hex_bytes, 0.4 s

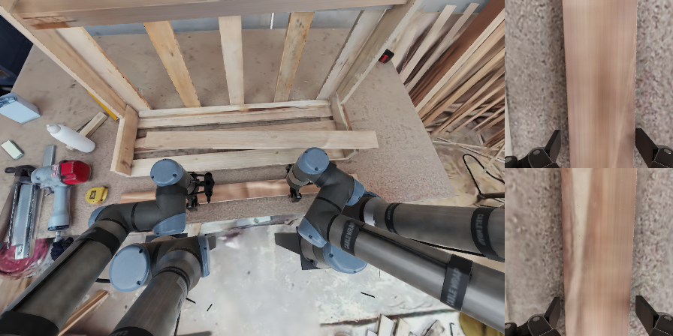R 184 752 184, 0 100 -1, 10 -1 -100, 88. L -214 750 147, 0 100 0, 10 0 -100, 87. Camera 761, 3 94 34, 100 -3 0

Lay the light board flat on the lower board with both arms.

80F7D462E80080080001480E7C364B80080080000D
